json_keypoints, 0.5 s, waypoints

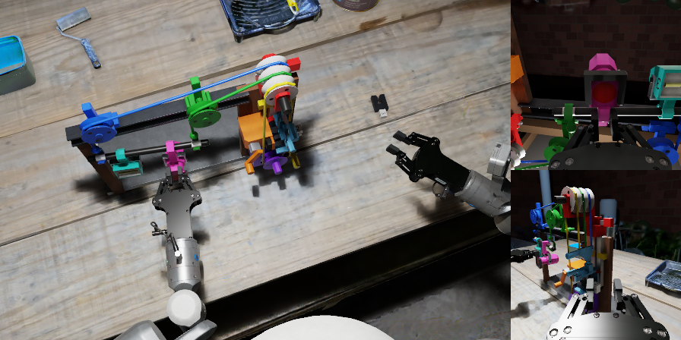R 396 -333 287, 73 66 17, 67 -74 0, 23. L 495 72 225, 99 -17 -1, 17 99 0, 13. Camera 119 34 1067, 37 -12 -92, -31 -95 0
{"right": {"points": [308.4, -412.5, 266.7, 381.8, -317.2, 286.8, 410.8, -349.5, 286.9]}, "left": {"points": [376.7, 92.6, 226.2, 497.8, 88.4, 224.7, 492.1, 55.8, 224.7]}}

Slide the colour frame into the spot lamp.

{"right": {"points": [308.4, -412.5, 266.7, 381.7, -317.0, 286.7, 411.1, -349.8, 286.9]}, "left": {"points": [377.3, 93.1, 227.1, 499.3, 94.6, 225.8, 491.9, 51.3, 225.8]}}
